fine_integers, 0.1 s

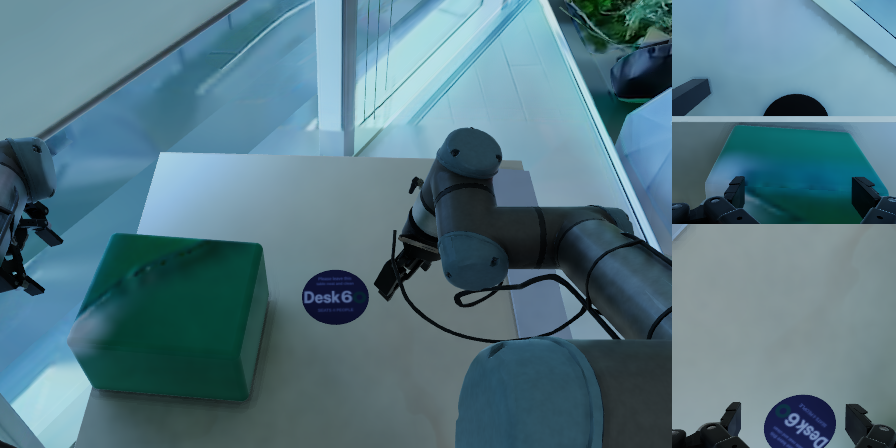R 502 -108 132, 9 19 -98, -69 72 8, 87. L 491 435 194, -1 -38 -93, 100 -3 1, 88. Camera -120 13 975, 66 -1 -75, -2 -100 0
50194,-10759,13156,-10966,27668,2219,8710,49073,43452,19446,20451,19727,-3965,8759

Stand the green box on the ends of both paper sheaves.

47627,164,16317,-15703,24259,3076,8755,49573,43922,18401,21245,19047,-4175,8760
